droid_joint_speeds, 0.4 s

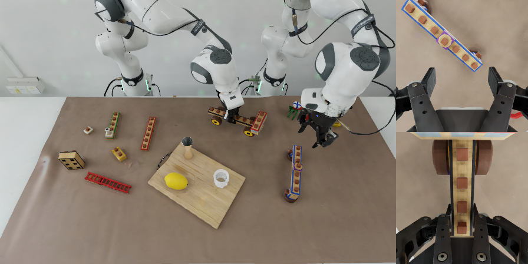R joints 19 18 33 -110 1 138 -10, 395 125 110, -3 27 -96, 86 -49 -17, 32. L joints -37 4 29 -106 -3 110 60, 580 353 220, 0 0 -100, -90 -43 0, 70. Camera 1043 -50 897, -59 1 -81, 1 100 1

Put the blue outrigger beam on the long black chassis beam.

[-0.01, 0.14, 0.13, 0.15, -0.40, -0.28, -1.25, 1.00, 0.00, 0.00, 0.00, 0.00, 0.00, 0.00, 0.00, 0.20]
